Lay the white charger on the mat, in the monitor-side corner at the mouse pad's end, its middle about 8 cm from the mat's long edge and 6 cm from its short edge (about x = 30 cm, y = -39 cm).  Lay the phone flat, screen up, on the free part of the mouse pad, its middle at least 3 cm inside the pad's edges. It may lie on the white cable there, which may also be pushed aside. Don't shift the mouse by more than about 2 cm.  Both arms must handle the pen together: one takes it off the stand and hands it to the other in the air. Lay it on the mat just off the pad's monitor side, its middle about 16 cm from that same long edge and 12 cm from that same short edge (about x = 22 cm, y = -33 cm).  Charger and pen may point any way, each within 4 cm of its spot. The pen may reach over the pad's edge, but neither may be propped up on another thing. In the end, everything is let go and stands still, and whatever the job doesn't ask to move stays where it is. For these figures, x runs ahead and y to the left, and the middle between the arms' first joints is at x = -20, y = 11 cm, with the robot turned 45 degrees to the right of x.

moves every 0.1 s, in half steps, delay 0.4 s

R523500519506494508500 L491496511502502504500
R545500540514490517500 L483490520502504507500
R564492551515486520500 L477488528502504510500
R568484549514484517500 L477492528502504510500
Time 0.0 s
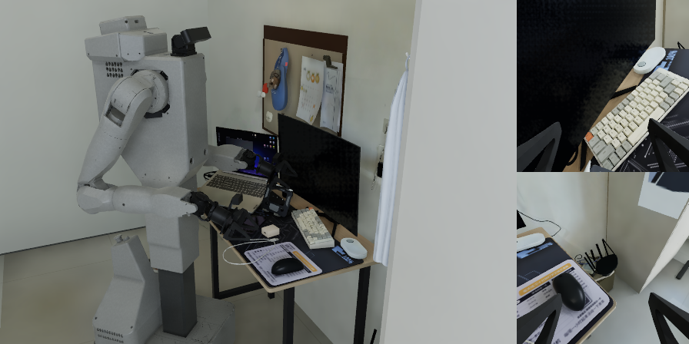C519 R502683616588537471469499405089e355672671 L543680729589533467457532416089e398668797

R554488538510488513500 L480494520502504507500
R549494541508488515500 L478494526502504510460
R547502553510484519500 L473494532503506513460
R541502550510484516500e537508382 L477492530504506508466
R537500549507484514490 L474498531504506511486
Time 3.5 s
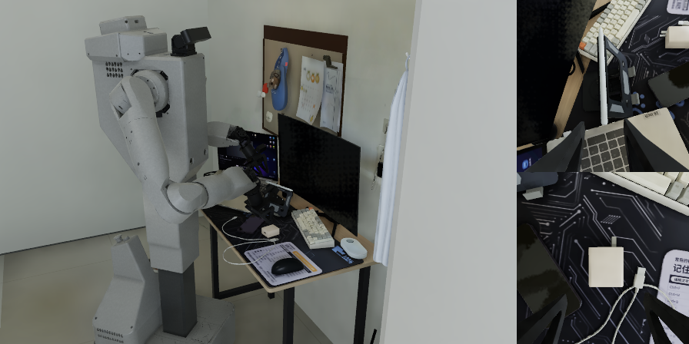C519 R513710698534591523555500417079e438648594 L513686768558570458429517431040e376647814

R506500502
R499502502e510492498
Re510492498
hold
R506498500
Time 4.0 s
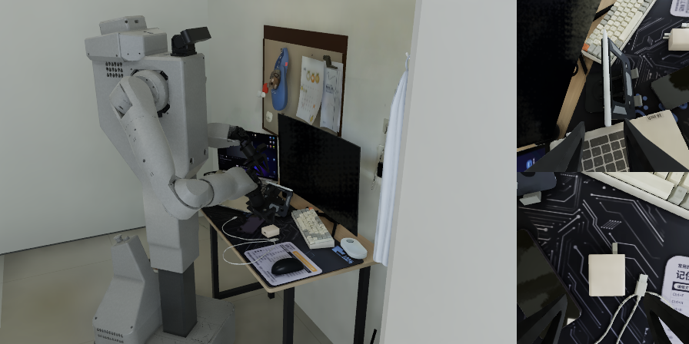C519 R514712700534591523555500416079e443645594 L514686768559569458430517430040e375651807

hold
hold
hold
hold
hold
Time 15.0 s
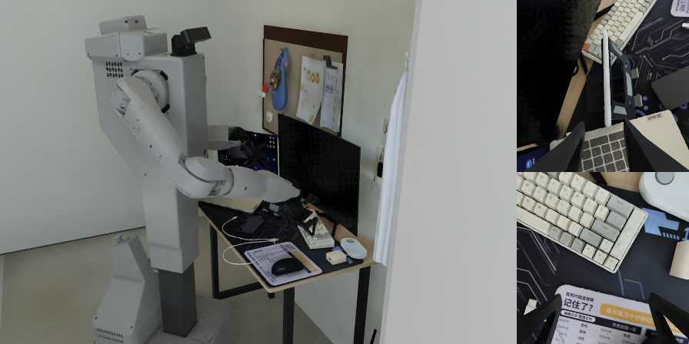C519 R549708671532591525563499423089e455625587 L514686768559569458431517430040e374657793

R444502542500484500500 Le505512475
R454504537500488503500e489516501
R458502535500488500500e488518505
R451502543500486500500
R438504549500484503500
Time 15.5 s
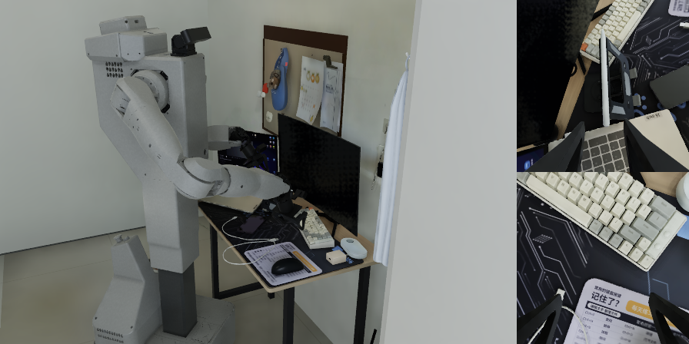C519 R537708681529591529572499431089e454626586 L514686768559569458430517431040e374658791

R456500536502490501500
R459500536500488500500
R452500541498486499500 Le505506488
R443500549500484500500e495520512 Le505506488
R458498541502488501500e494518510
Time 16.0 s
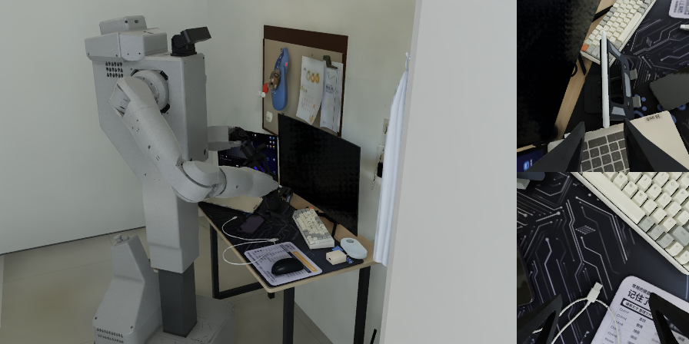C519 R525708691525591532579500439089e452629587 L514686768559569458430517431040e374659789

R455504538502488501500 L504514495502500501491
R448500543500486500500 L509528495502502501491
R443500549500484500500 L511538493
R461496540500488500500 L508524496
R461502540500490500500 L504516498
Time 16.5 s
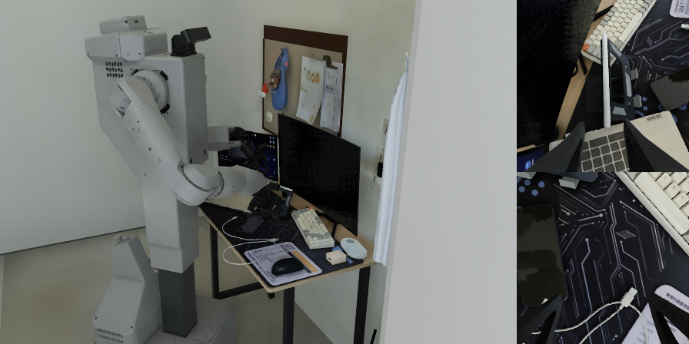C519 R515709699522591534585499447089e452631589 L514686768559569458430517431037e375660788

R459504539500492500500e492530519 L504514498
R458508538500494500500e488532521 L504514498
R455510535500494503500 L503514500
R467506527 L503510500
R486508520 L501508498
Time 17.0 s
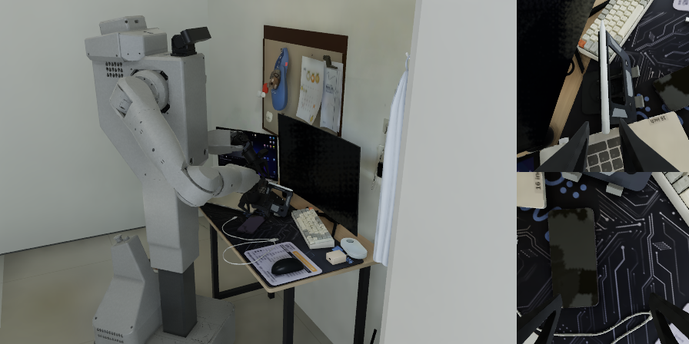C519 R505709709519591536590498456089e453634592 L516692767558570458430517431031e376661787

R496514515 L501506498
R496516515 L501506498
R497516510 L501506498
R498514509 L501506498
R497512510 L501506498
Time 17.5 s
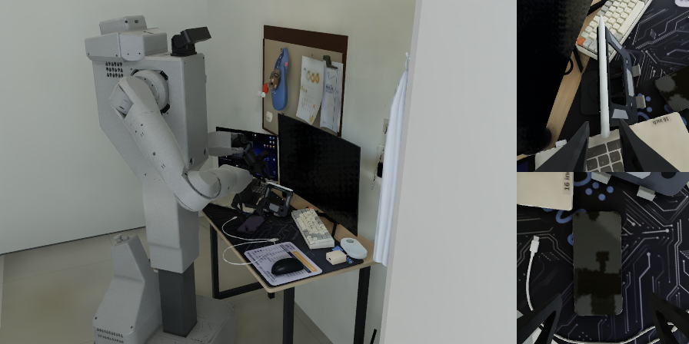C519 R498711715517592536591499459089e452639595 L516694767558570458429517431031e376661787

R498512512 L500506500
R498510509 L500506500
R499506504 L501504498
hold
hold
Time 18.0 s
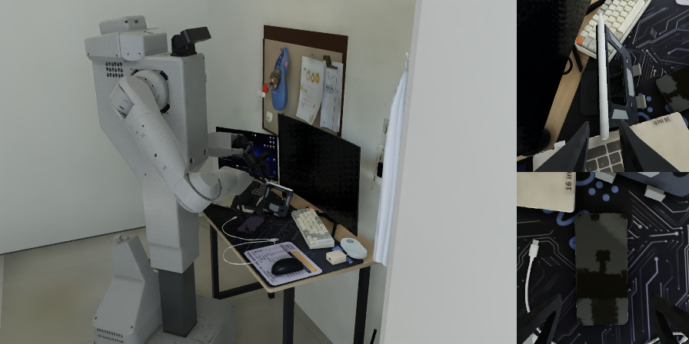C519 R497714717517592536591500459089e452641598 L516695767558570458429517431031e376661787

hold
hold
hold
hold
hold
R504520508 L500500500500500500469
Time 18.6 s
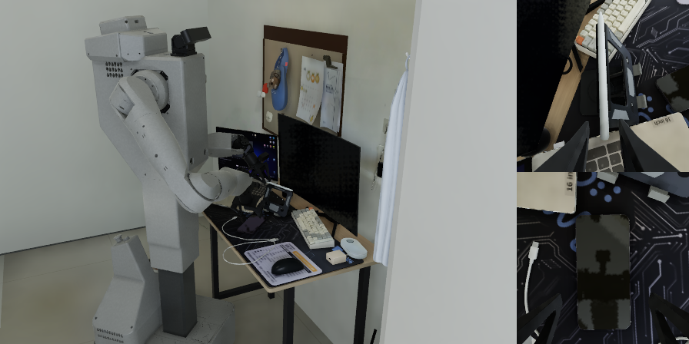C519 R497715718517592536591499459089e452642599 L516696767558570458429517431031e377661786

R506542515502498501500 L500500500500500500469
R503550521 L500500500500500500484
R502546523 L500500500500500500492
R503532518e485530524 L500500500500500500492
R501522514e479530519 L500500500500500500492
R494518508
R489516504
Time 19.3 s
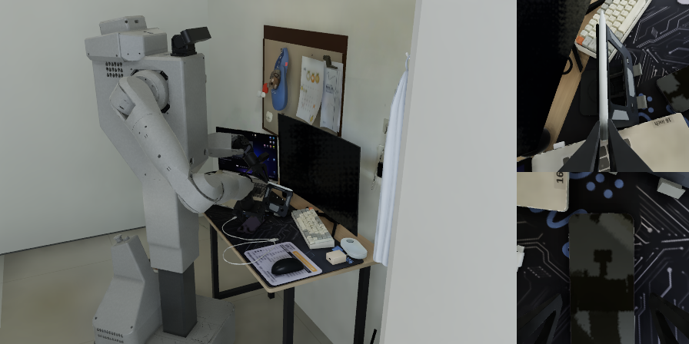C519 R499724721517592537591500459089e453644602 L517696767558570458430517431008e377661786

R500508500500498500475
R500502500500498500475
R503500497500500500486e492506501
R500502497500500500488e490508499
R501502498500502500488
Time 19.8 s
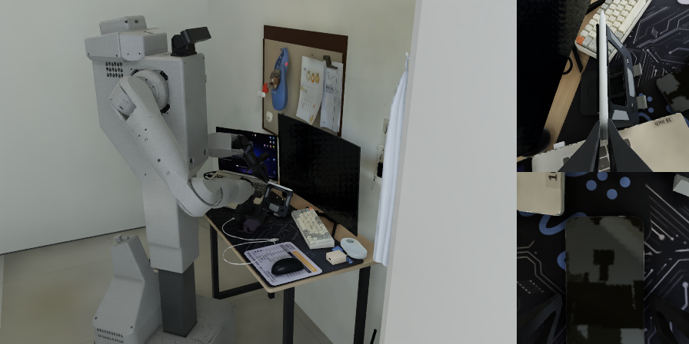C519 R499727723516591537592500460084e451648605 L517696767558570458430517431008e377661786

R498500499499500502488
R491492482 L498488499
R487484466 L498476496
R481474451 L499470483
R485468453e466490456 L498472475
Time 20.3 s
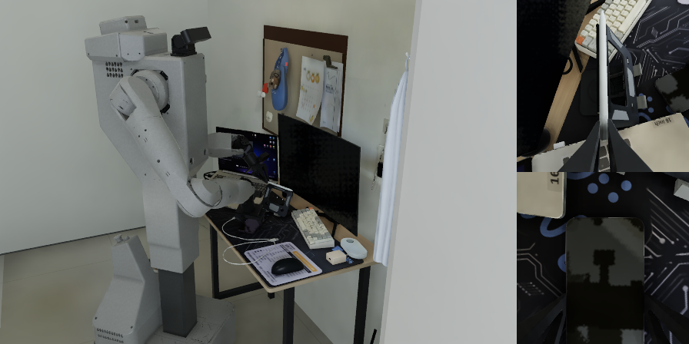C519 R499727723516591538592500461076e450648605 L517696767558570458430517431008e377661786

R494464464e470492464 L498478472
R496470473 L500482479
R490482484 L502486486e501498508
R495480491 L502488486e501498508
R498480493 L499488486
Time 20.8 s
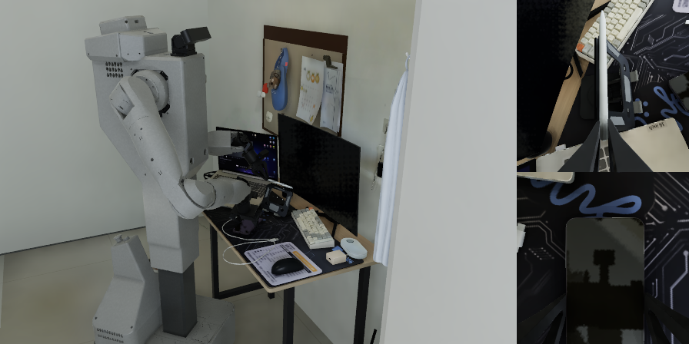C519 R495724715515592536592501460076e446646599 L516691764558570459430518431008e377661786

R502476494 L500488487
R505478494 L501490490
R504478495 L501492490
R502480494 L503490490
R502482494 L503490490
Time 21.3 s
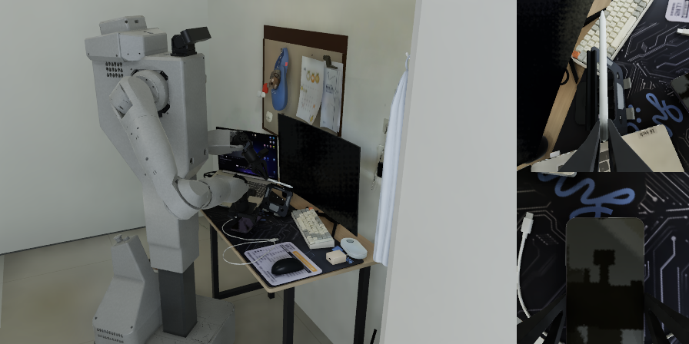C519 R493719711516592536592500460076e443645594 L516688759558570458429517431008e377661786

R505486497 L503492497
R506490500 L501494498
R504492501
R504494501
R504492501
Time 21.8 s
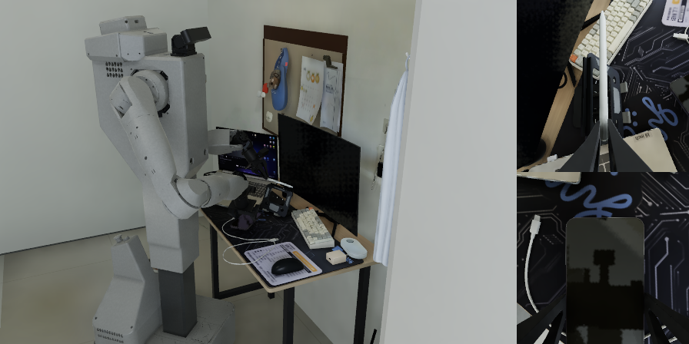C519 R493716710516592537592500461076e442644593 L516687757558570458429517431008e377662785

R503494500
hold
hold
hold
hold
R514500478
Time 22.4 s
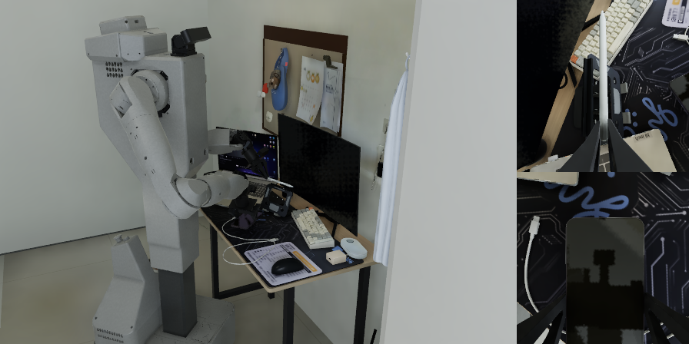C519 R493715710516592537592500460076e442643592 L516687757558570458430517431008e377662785

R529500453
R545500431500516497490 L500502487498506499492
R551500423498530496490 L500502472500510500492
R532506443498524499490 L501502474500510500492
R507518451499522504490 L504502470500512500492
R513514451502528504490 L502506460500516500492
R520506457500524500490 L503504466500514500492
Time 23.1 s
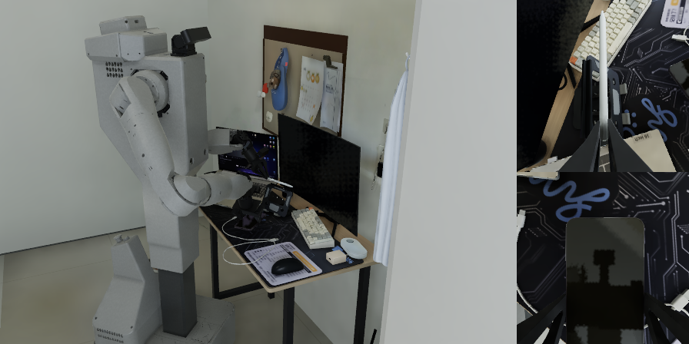C519 R504712699523591535587497451076e440640588 L516687754557570457428517433008e378662786

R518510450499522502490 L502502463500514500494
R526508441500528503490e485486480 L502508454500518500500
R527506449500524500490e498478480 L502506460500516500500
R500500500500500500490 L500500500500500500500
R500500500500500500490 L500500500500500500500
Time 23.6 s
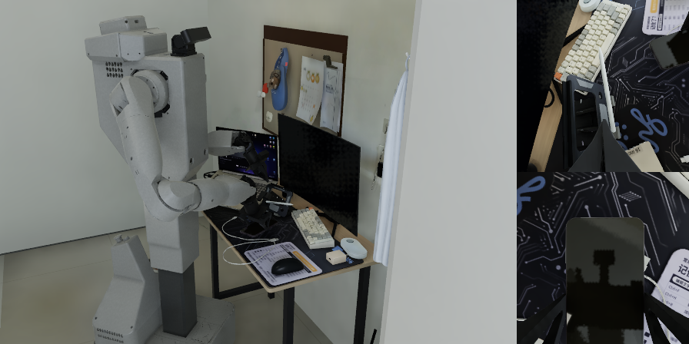C519 R507714688526592531576500435076e432642585 L516687746552570451421517441000e382663790

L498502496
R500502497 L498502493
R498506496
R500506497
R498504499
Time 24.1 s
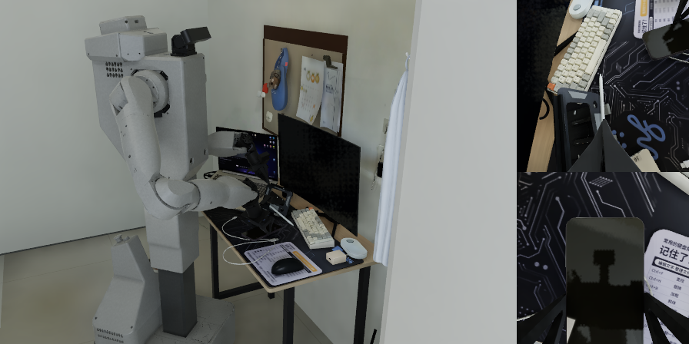C519 R510714683528592529570501429076e431639583 L517687741549569447418517446000e385664791

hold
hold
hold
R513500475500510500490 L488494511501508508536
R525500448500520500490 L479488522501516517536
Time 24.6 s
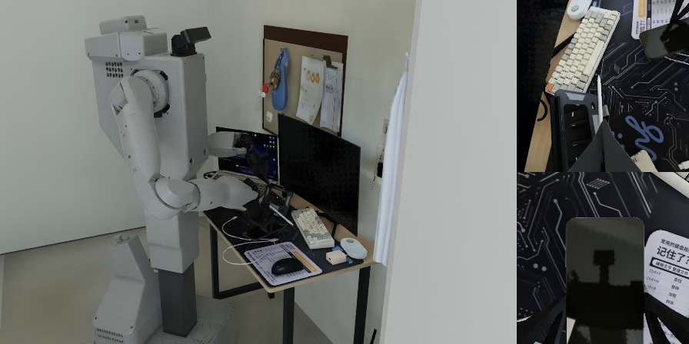C519 R510715683528592529570501428076e430639582 L516688741549569447418517446000e386664793

R534502429498526499490 L481484531503516515526
R532506425497526500490e494474476 L487482528504516511507
R529506431497526500490e504468477 L482484519503514513500
R533508433497524500490 L482486519503514513500
R548502436498522493490 L486488520502512510500e519494527
R535512446500518497490 L489490517502510510500e514498517
R515518460499514502490e505486491 L492494509500506506500
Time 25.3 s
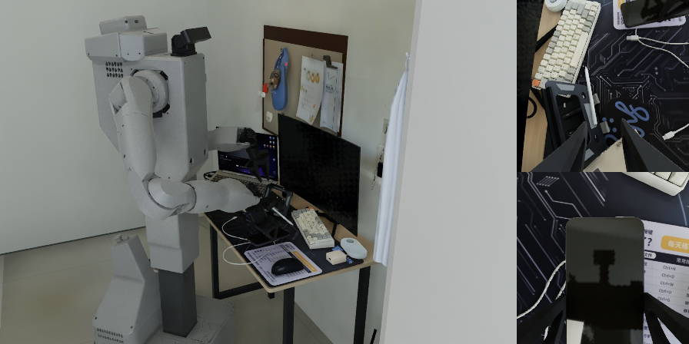C519 R514718669531592522554502416076e427638580 L511685745531576442409505458035e391663803

R508522478500508500490e512486495 L499496504
R505522491
R515514492
R515512492
R508512499 Le497508485
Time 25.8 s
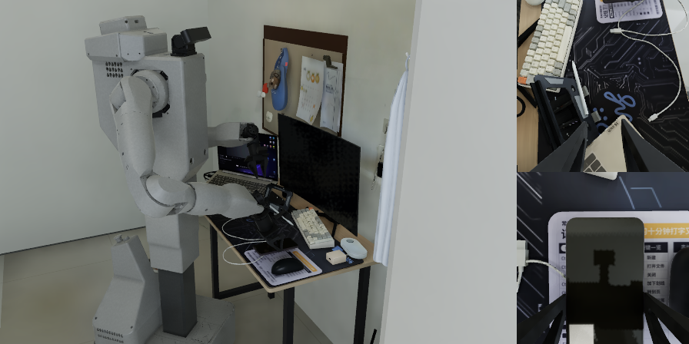C519 R521720657537592516541500409076e427635578 L508683748522578441406500465035e394662808

R507508501 Le498510480
R506508502
R504510501
R500514503
R502510501
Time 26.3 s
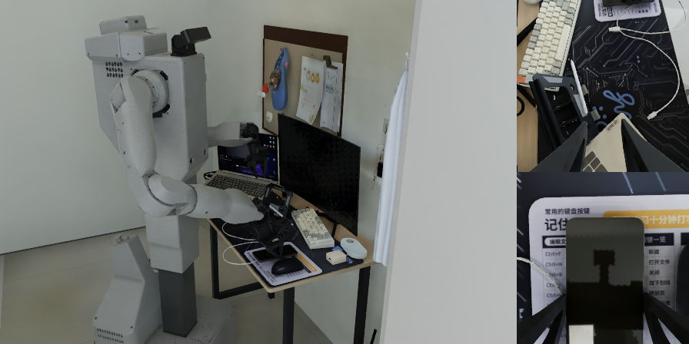C519 R522725655537592516540500408076e428635578 L508683749521578441406500466035e394662808

R502504504
R502500504 Le500506487
R502500504 Le500506487
R502502504
R502502504
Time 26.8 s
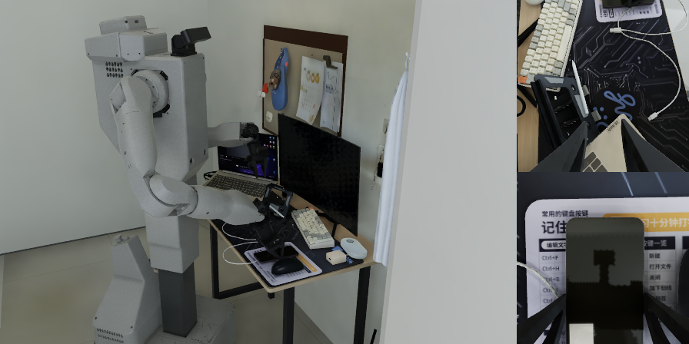C519 R523726655538591516540499408076e428635578 L508683749521578441406500465035e394662807

hold
hold
hold
R502500501502500501515
R502500501500500500515
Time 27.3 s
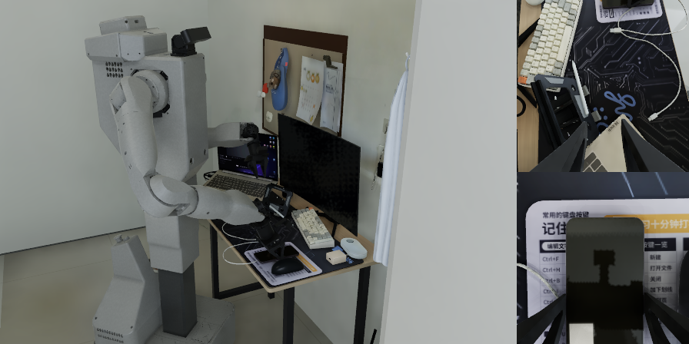C519 R523726656538591516541499409076e429636578 L508683749521578441406500465035e394663805

R498500499499500502512
R495502496
R497500497
R497502497
R497502497
R491476495
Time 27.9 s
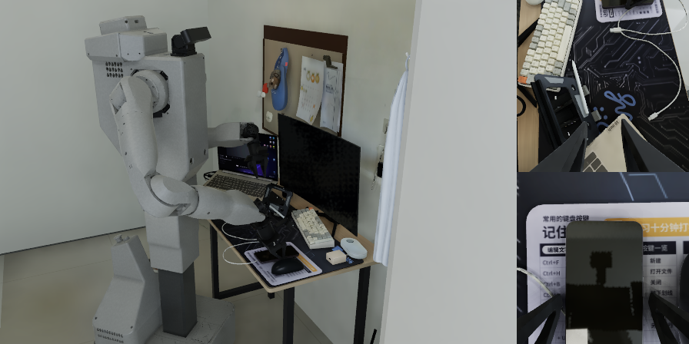C519 R524726656538591516540500408089e429635578 L508683749521578441406500465035e394663805

R487450494
R488444508503484497500
R504446511499470492500
R513456524496464489500
R518466538496464489500
R517478548498464490500
R518482557499464492500e536500517
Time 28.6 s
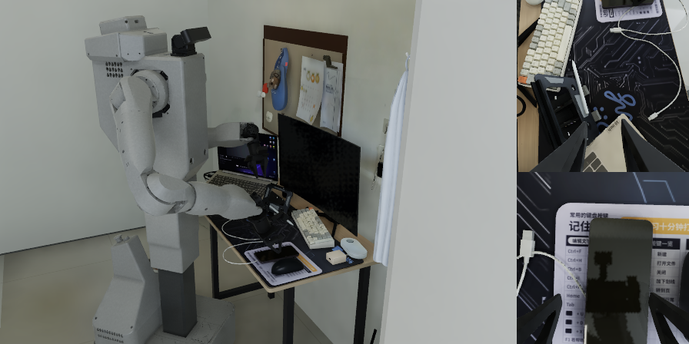C519 R519719659536591520548501412089e428633576 L508683749521578441406500465035e394663805

R522484558499464492500e533506520
R519490555499464492500
R509498555498464493460
R515492554499464492460e534504521
R530480554499464489460e531510526
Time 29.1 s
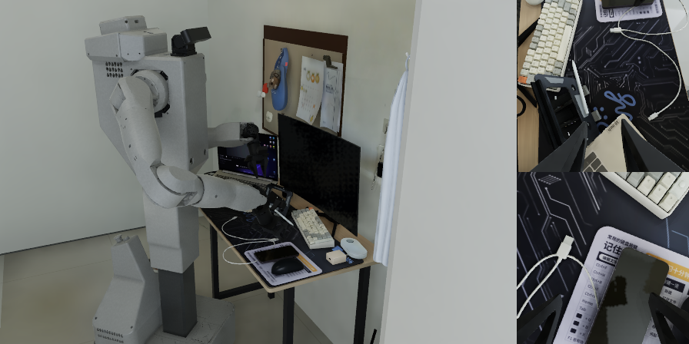C519 R524712670535589530576492435089e437627576 L508683749521578441406500465035e394663805

R525486555499464489465
R506500558500462494482
R512494557499462492495e532510530
R525484555499464489500e527520533
R523486556501466490500
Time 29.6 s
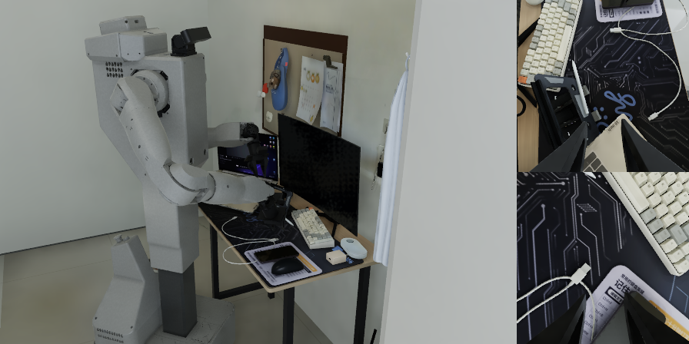C519 R526712682529588538592486463026e445628582 L508683749521578441406500465035e394663805

R501502558498462496500
R508496559498460493500e530516539
R522484558501462490500e525524542
R525486557502466488500
R499508557498462496500
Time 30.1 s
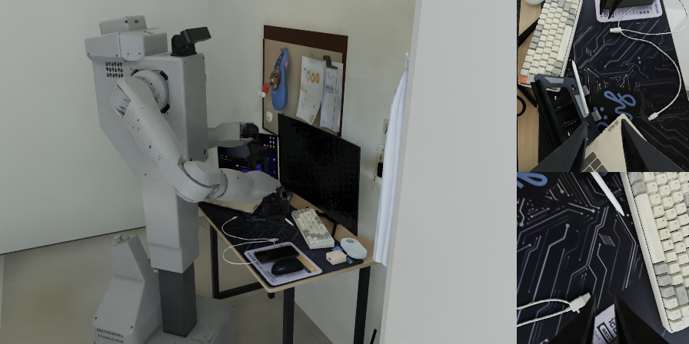C519 R526713696518587545598482495019e455629589 L508683749521578441406500465035e394663805

R509500557498462493500e527524549
R519496558499462492500e519534555
R524498559502464491500
R502522551497466497500
R508516546498472496500e513528553
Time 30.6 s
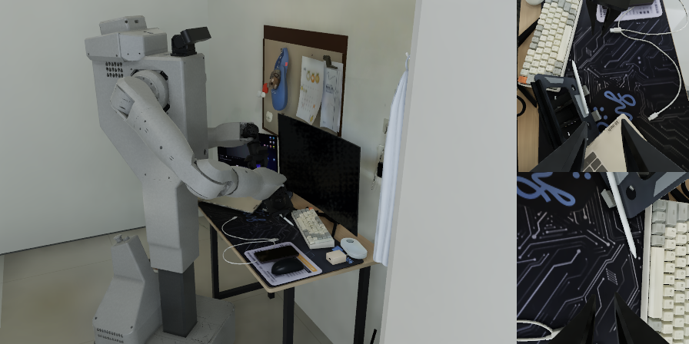C519 R529712708507588547592476530019e463631599 L508683749521578441406500465035e394663805

R516506537501478496500e501536545
R517506530504490495500
R495522519
R497518516
R506508515e488530524
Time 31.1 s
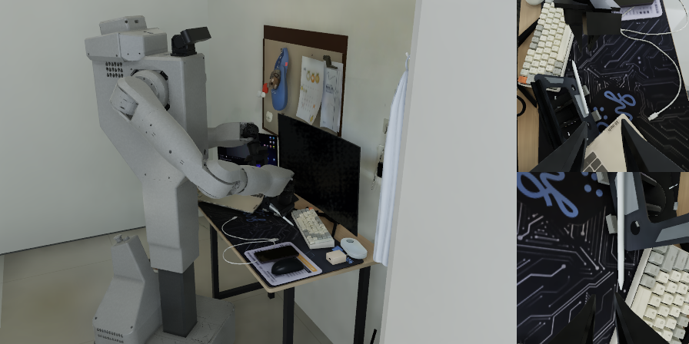C519 R536710720502587549579469552019e468636610 L508683749521578441406500465035e394663805

R508506515e487532525
R498512522
R491518516
R498506512
R500500506
